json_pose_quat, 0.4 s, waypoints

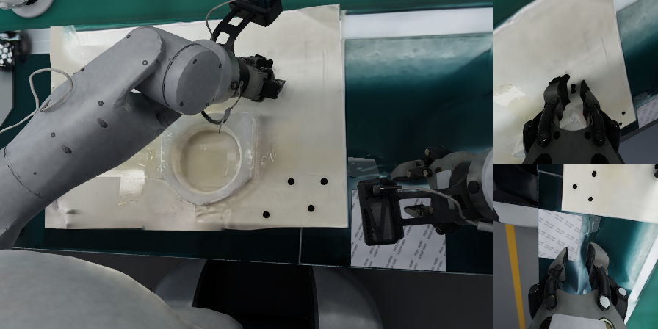R 214 -280 80, 2 45 -89, 99 14 9, 34. L 390 -86 14, 24 -33 -91, -44 -87 20, 18. Camera 149 -201 721, 15 21 -97, 4 -98 -20
{"right": {"position": [0.214, -0.280, 0.080], "rotation": [0.141, -0.629, -0.742, -0.183], "gripper": 0.034}, "left": {"position": [0.390, -0.086, 0.014], "rotation": [0.137, 0.955, -0.211, 0.155], "gripper": 0.018}}

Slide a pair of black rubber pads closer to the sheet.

{"right": {"position": [0.177, -0.304, 0.100], "rotation": [0.097, -0.514, -0.793, -0.313], "gripper": 0.040}, "left": {"position": [0.367, -0.116, 0.014], "rotation": [0.169, 0.881, -0.425, 0.120]}}
